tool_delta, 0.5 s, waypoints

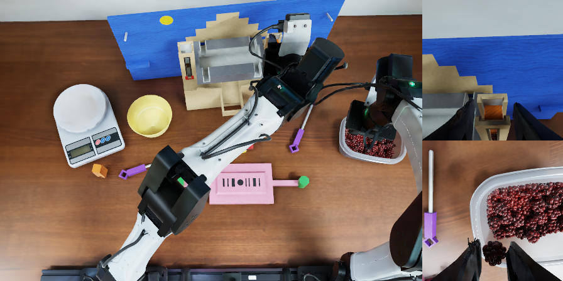R 341 777 315, 5 99 16, 95 0 -30, 19. L 143 650 476, -10 36 93, 100 2 10, 38. Camera 895, -1 94 35, 100 1 0

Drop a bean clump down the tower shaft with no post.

R514340429510537485493 L439344424492492504525
